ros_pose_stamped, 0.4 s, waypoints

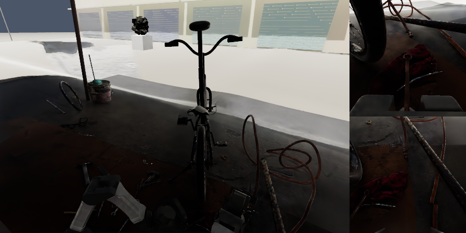R 329 -314 294, 72 -3 -70, -4 -100 1, 73. L 335 -92 106, 79 -45 -41, -49 -87 1, 7. Camera -185 -366 1010, 75 49 -45, 55 -84 0
right_pose: {position: {x: 0.3287, y: -0.3143, z: 0.2935}, orientation: {x: 0.921, y: -0.014, z: 0.389, w: 0.012}}
right_gripper: {position: 0.0733}
left_pose: {position: {x: 0.3348, y: -0.0922, z: 0.1064}, orientation: {x: 0.812, y: -0.210, z: 0.525, w: 0.143}}
left_gripper: {position: 0.0072}

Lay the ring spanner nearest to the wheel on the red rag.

right_pose: {position: {x: 0.3285, y: -0.3143, z: 0.2932}, orientation: {x: 0.921, y: -0.014, z: 0.388, w: 0.012}}
left_pose: {position: {x: 0.4238, y: -0.1747, z: 0.0837}, orientation: {x: 0.818, y: -0.210, z: 0.519, w: 0.130}}
left_gripper: {position: 0.0000}
